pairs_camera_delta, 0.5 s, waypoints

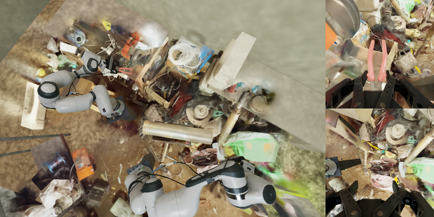R 386 379 853, -8 13 99, 97 -23 11, 89. L -428 -395 1342, 66 15 73, -18 98 -4, 53. Camera 1394, 0 -14 -99

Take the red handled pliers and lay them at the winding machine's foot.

R: position x=+71 y=+27 z=+81 rotation rx=-1.2 ry=+0.6 rz=+5.8 grip=-1 | L: position x=+45 y=-14 z=+64 rotation rx=-1.0 ry=-3.6 rz=-25.5 grip=-40
